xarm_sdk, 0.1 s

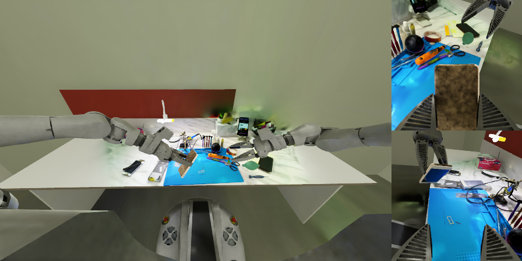R 244 -176 176, 17 86 -48, 98 -13 13, 84. L 198 73 168, 21 -73 -65, -90 -41 17, 67. Base. Camera -236 25 592, 87 1 -50, 1 -100 0
right.set_servo_cartesian([244.0, -176.4, 175.6, 165.0, -60.3, 95.7])
right.set_gripper_position(593)
left.set_servo_cartesian([198.3, 73.2, 168.2, 165.7, -47.9, -54.9])
left.set_gripper_position(475)
base.move(0.0, 0.0, 0.0)

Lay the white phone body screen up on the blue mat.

right.set_servo_cartesian([237.3, -151.2, 185.1, 164.6, -65.7, 97.8])
right.set_gripper_position(613)
left.set_servo_cartesian([198.9, 66.3, 182.4, 164.3, -54.9, -56.8])
left.set_gripper_position(388)
base.move(-0.2, 0.1, 0.0)
